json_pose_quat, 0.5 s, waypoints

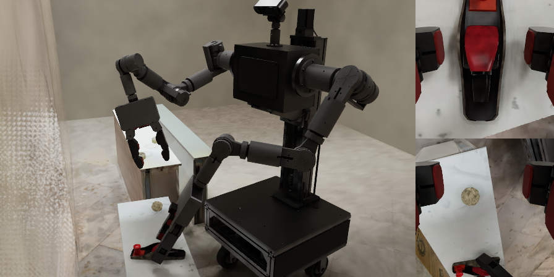R 523 -286 683, -16 25 -95, -84 47 27, 106. L 704 106 522, 40 -29 -87, -62 -79 -2, 106. Base. Camera 1198 1131 1357, -53 -77 -34, -82 57 0
{"right": {"position": [0.523, -0.286, 0.683], "rotation": [0.008, 0.492, -0.857, -0.152], "gripper": 0.106}, "left": {"position": [0.704, 0.106, 0.522], "rotation": [0.073, 0.913, -0.317, 0.247], "gripper": 0.106}, "base": [0.000, 0.000, 0.000]}

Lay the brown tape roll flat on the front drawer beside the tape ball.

{"right": {"position": [0.523, -0.286, 0.682]}, "left": {"position": [0.695, 0.113, 0.546], "rotation": [0.073, 0.913, -0.317, 0.245]}}
